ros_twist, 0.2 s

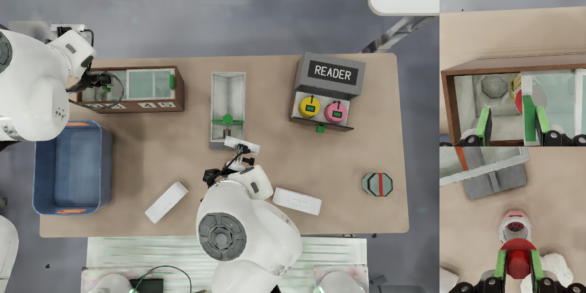R 435 -24 148, 22 -7 -97, -30 -95 0, 23. L 696 344 151, 20 0 -98, 2 -100 0, 44. Camera 457 -1 845, 8 1 -100, -2 -100 -1

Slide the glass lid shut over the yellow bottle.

right_twist: {linear: {x: 0.050, y: -0.008, z: -0.068}, angular: {x: 0.00, y: 0.01, z: -0.01}}
right_gripper: {position: 0.000}
left_twist: {linear: {x: -0.002, y: 0.111, z: 0.002}, angular: {x: 0.00, y: 0.00, z: 0.00}}
left_gripper: {position: 0.044}
